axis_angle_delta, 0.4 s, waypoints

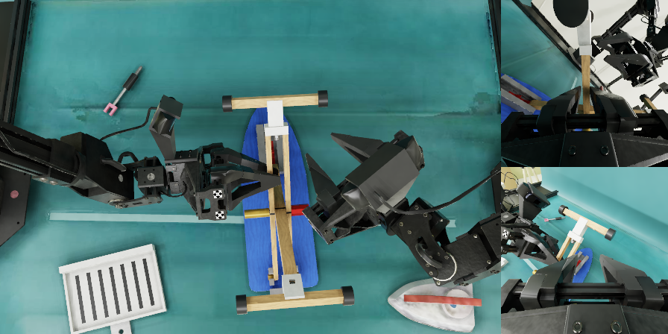R 28 -81 194, 74 53 -41, 62 -78 12, 32. L 12 -11 129, 9 -100 -1, -65 -7 76, 10. Camera -164 5 799, 27 1 -96, 0 -100 -1

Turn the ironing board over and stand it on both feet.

right position: -1.0 -2.0 -2.6; rotation: 0.04 -0.62 0.78 35.0; gripper: 3.2
left position: 0.0 0.1 4.8; rotation: -0.91 -0.24 0.33 0.6; gripper: 0.0
